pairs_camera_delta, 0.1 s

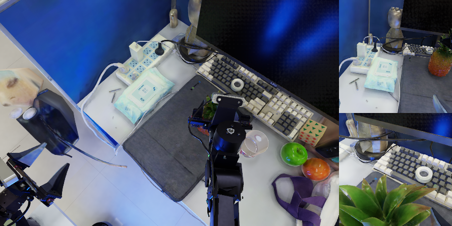R 144 -23 637, 12 -70 70, 99 13 -5, 84. L -285 106 533, 59 -73 34, 80 48 -37, 88. Camera 773, 1 -38 -92

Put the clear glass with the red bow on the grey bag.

R: position x=-4 y=+21 z=-37 rotation rx=+0.7 ry=+0.3 rz=-0.1 grip=+4 | L: position x=+0 y=+0 z=+0
